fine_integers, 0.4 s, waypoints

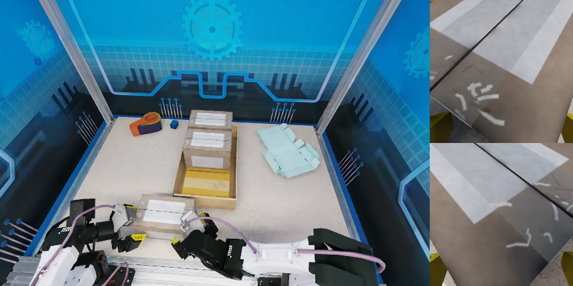R 144 34 90, 57 60 -56, 74 -67 2, 91. L 147 203 92, 41 -73 -55, -86 -50 4, 84. Camera -83 -67 818, 65 4 -76, 6 -100 0
14373,3356,8952,-22802,-10183,-12168,9054,14717,20276,9180,20876,-11726,11016,8406

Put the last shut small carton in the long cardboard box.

14375,3860,10125,-22466,-9982,-12217,9125,15150,20313,9899,20774,-11901,11411,8406
